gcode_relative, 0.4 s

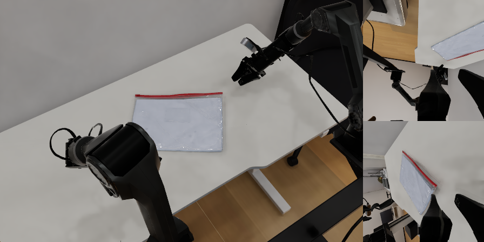R 430 -243 83, 18 74 -65, -9 -64 -76, 43. L 248 219 232, -2 -75 -66, 98 10 -14, 50. Camera -210 408 1064, 49 -31 -81, -54 -84 0

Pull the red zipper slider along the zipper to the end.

M2
